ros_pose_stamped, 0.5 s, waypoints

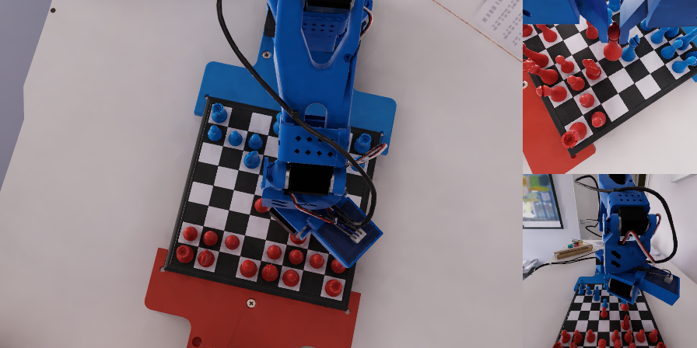R 207 20 54, -1 0 -100, -82 58 1, 6. Camera 329 11 701, -23 -5 -97, -20 98 0
pose: {position: {x: 0.2067, y: 0.0204, z: 0.0535}, orientation: {x: 0.461, y: -0.887, z: -0.004, w: 0.006}}
gripper: {position: 0.0058}

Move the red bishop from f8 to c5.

pose: {position: {x: 0.2075, y: 0.0229, z: 0.0383}, orientation: {x: 0.460, y: -0.888, z: -0.004, w: 0.005}}
gripper: {position: 0.0018}
